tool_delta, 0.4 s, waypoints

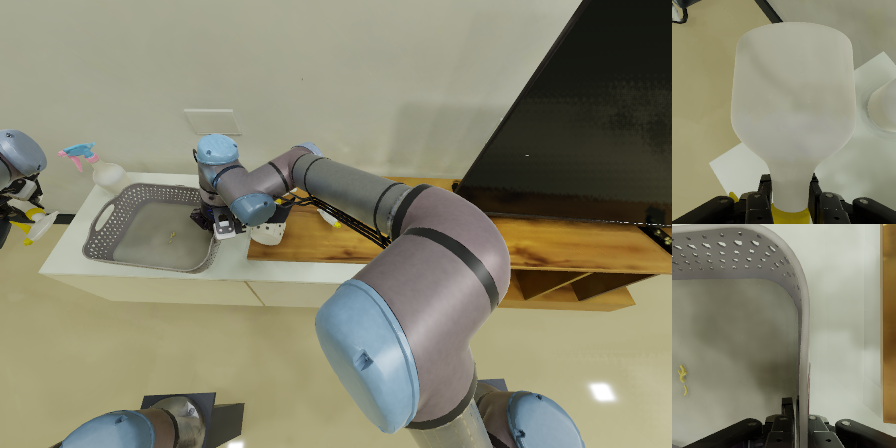R -321 667 371, -32 94 -11, 95 30 -11, 4. L -758 572 387, -16 98 12, 60 0 80, 31. Camera 1177, 2 85 53, 100 -2 0

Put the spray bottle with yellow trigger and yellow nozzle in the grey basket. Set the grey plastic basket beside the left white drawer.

R511501536500500500498 L500500500500500500479
